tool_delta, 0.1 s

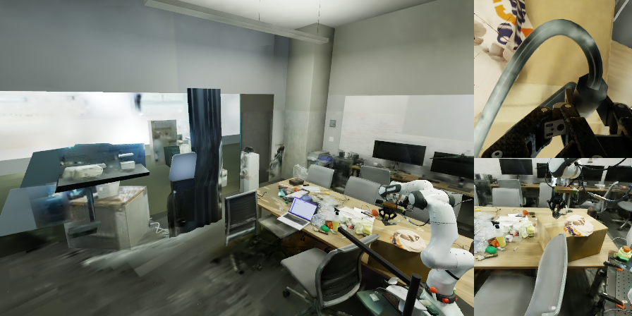R 1238 991 1661, -14 99 -4, -84 -10 53, 29. Camera 1215, 0 26 97, 100 0 0

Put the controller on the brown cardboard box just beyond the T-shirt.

R471510535498499504472
